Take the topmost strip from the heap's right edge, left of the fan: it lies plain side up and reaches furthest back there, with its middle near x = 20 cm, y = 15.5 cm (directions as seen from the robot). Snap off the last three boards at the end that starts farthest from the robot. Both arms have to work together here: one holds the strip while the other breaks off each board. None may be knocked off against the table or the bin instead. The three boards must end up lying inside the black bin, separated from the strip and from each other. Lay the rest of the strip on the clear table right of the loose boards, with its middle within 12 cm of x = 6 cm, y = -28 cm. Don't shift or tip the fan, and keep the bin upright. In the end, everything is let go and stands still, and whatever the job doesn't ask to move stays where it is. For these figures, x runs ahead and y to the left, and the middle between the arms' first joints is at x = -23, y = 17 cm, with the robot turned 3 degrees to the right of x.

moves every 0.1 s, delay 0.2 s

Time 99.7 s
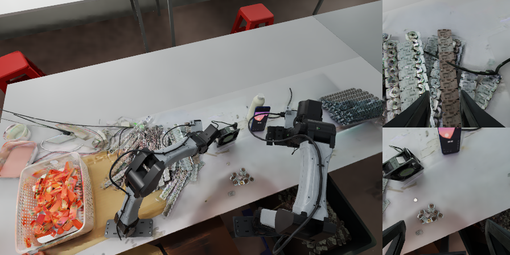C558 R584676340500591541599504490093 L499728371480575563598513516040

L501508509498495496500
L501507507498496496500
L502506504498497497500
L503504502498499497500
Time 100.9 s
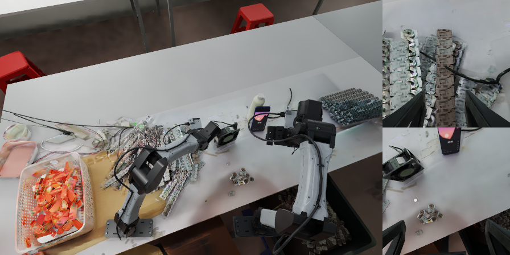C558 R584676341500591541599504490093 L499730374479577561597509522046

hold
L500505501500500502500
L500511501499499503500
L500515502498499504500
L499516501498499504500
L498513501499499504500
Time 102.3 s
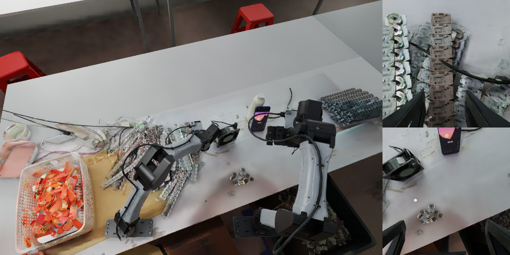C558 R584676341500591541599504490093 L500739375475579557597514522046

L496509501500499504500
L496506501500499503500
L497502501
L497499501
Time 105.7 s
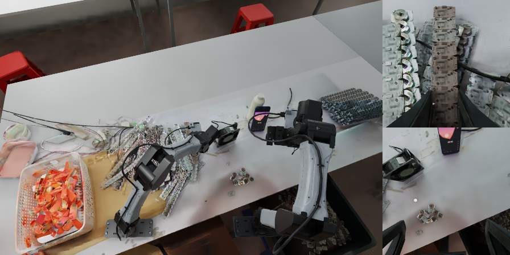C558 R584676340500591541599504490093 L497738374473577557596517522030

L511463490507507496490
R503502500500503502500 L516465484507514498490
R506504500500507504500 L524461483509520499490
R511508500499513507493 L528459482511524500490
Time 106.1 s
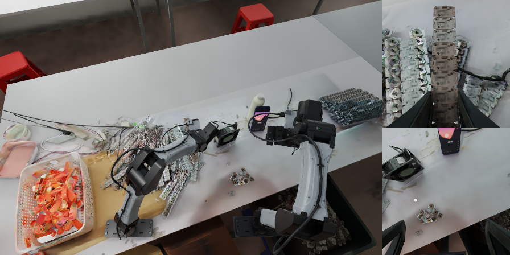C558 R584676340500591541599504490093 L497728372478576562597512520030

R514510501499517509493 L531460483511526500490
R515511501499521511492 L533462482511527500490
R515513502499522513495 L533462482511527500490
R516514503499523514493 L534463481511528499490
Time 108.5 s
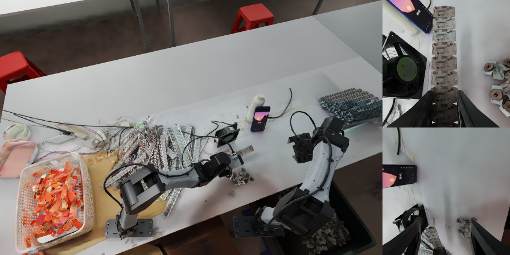C558 R604698339494592538525538411058 L545725342560557557540540418030

R490515508 L542486493507516490490
R489513507 L537485493506513490490
R492508506 L532483494505511491490
R494506505 L527482495504508491490
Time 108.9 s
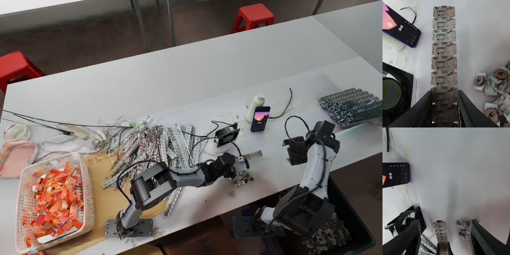C558 R601706340492593536523537410058 L554729341568554550529543415030

R495506504 L524480496503507491490
R494506503 L521480496503505491490
R494506503 L520481497502505492490
R494506503 L520482497502504492490
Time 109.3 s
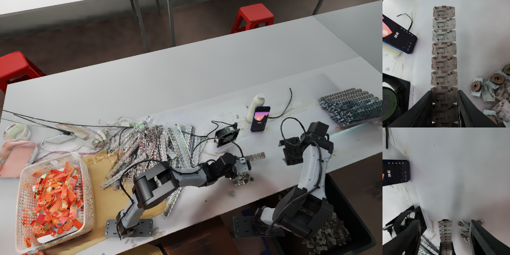C558 R598708341492592538523539411058 L556729340570553548526544414030

R494506502 L519483497502504492490
R496504502 L516485497502503493490
R498501501 L510491497501502495490
L505496499
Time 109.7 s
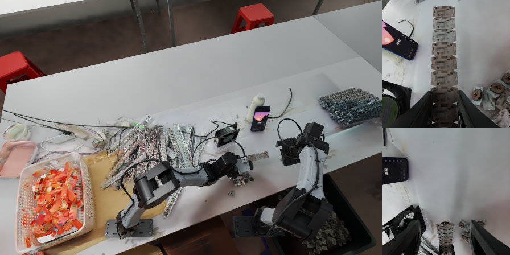C558 R596710342492592538523539411058 L560726340573549547526544414030

L502499500
hold
hold
hold
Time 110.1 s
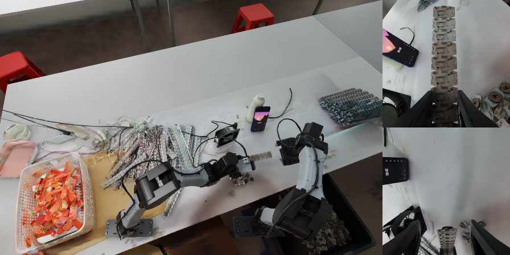C558 R596710342492592538522539411058 L562725339576546546526544414030

R494503499
R488505499501500500500
R489505499
R491504499
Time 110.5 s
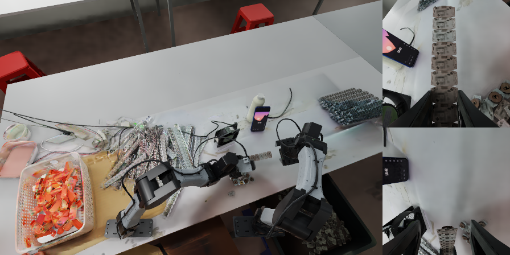C558 R595711342493592538523539411058 L562725339576546546526544414030

R493503501
R492504500501500499500
R494503501
R495502501
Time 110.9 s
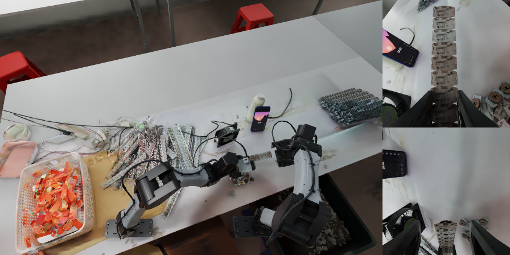C558 R591712341492592539523539411058 L562725339576546546526544414030

R495502501
R493504500
R494504500
R497502500
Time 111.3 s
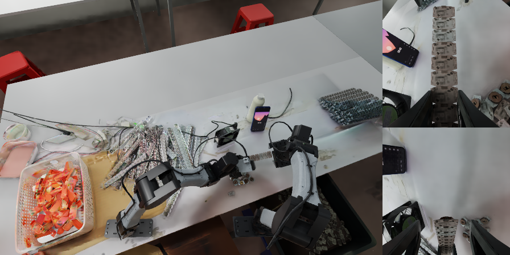C558 R589713341493592539524540411058 L562725339576546546526544414030

hold
hold
hold
hold
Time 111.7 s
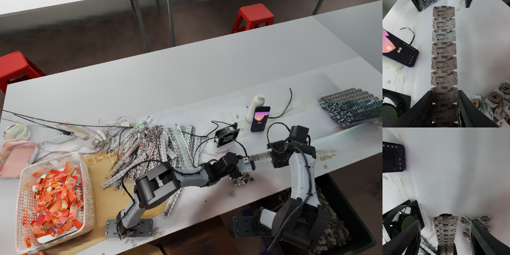C558 R588714341493592539523540411058 L562725339576546546526544414030

R500503502
R500506503
R501508504
R501509504
R501507504
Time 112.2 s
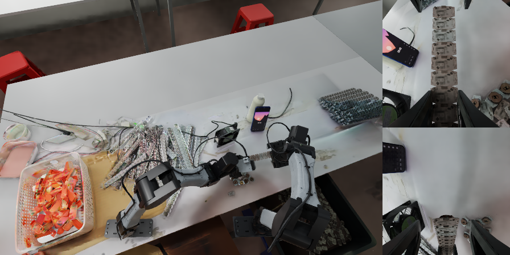C558 R588714342493592540523540411058 L562725339576546546526544414030

R501507503
R501505502
R500505501
R500505500
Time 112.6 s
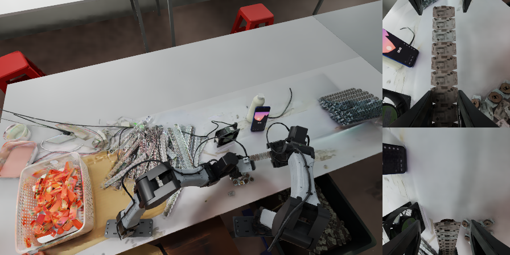C558 R588715343494591541523541412058 L562725339576546546526544414030

R500505500
R500504500
R500503500
hold
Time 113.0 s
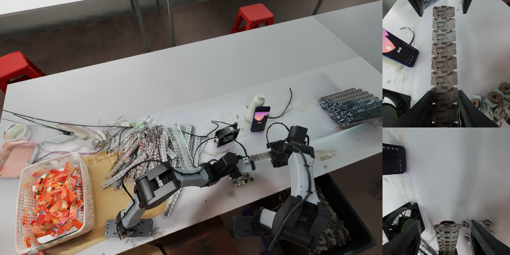C558 R588716343493591540523540411058 L562725339576546546526544414030

hold
hold
hold
R500500500500500500460
R500500500500500500460
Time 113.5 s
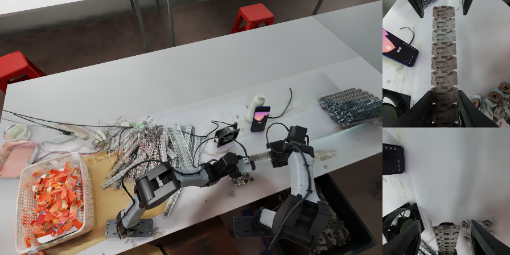C558 R588716343493592539523540411058 L562725339576546546526544414030

R500500500500500500462
R499500500501500500472
R499500500501500500472
R500499500501500500472
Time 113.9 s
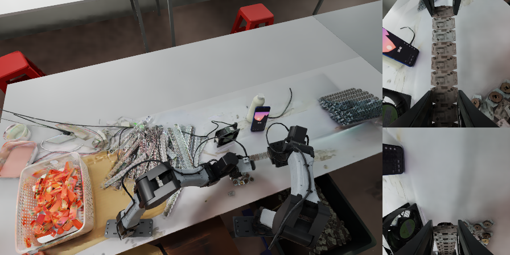C558 R588716343493592539523540411029 L562725340576546546526544414030

R495498497499496504490
R489498495498492509490
R491497495497491513490
R490495495496490516490 L500498501
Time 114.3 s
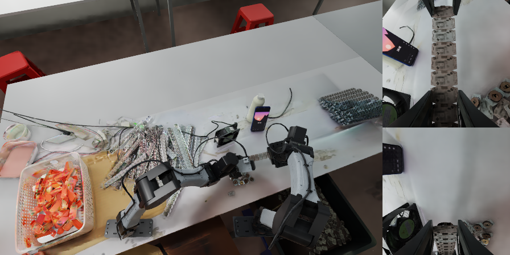C558 R588717343493592539524540411029 L562725339575547546526544414030

R491494495495489518490 L500498501
R491493495496489518490 L500498501
R490493495496489518490 L500498501
R490493494496490518490
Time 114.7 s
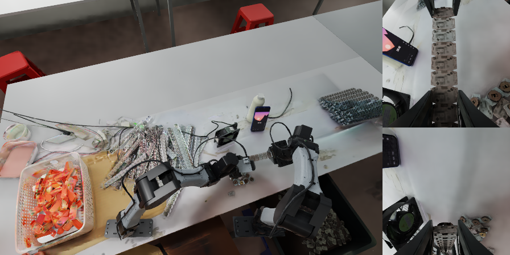C558 R588717343480592535524539411029 L562725339575547546526544414030

R491492495496490519490
R491492495496490519490
R494493496496493516490
R496494498497495513490
